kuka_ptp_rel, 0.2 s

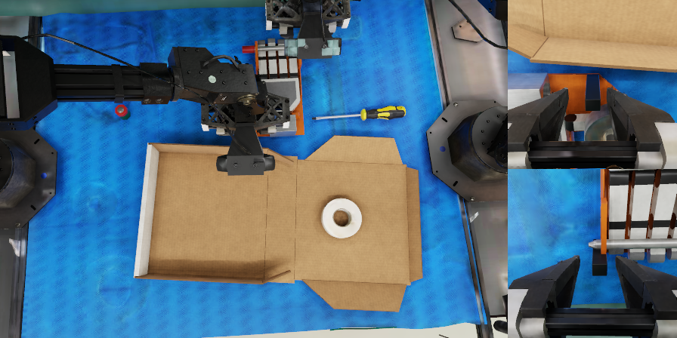R joints -36 21 10 0 60 -125, 252 -131 44, 0 0 -100, 3 100 0, 34. L joints 8 30 -6 0 66 99, 65 -8 43, 0 -1 -100, 3 100 -1, 34. Camera -170 -7 771, 20 -1 -98, -6 -100 0

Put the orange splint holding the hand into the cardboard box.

R: PTP_REL {A1 0.05, A2 0.12, A3 -0.02, A4 0.00, A5 -0.05, A6 0.04}
R: GRIP(33.6)
L: GRIP(33.9)
